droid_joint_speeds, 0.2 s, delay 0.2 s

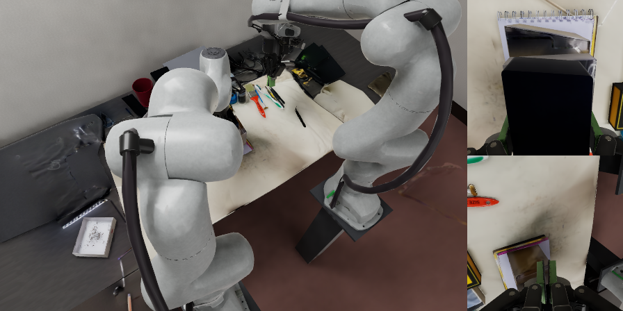R joints -40 2 37 -121 12 99 91, 438 -272 238, -37 24 -90, -91 7 40, 6. L joints -13 11 -25 -126 5 136 -127, 434 -34 151, -1 0 -100, 100 -6 -1, 76. Camera -152 310 1056, 43 -30 -85, -57 -82 0

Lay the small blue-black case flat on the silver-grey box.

[0.00, 0.00, 0.00, 0.00, 0.00, 0.00, 0.00, 0.93, 0.00, 0.00, 0.00, 0.00, 0.00, 0.00, 0.00, 0.33]
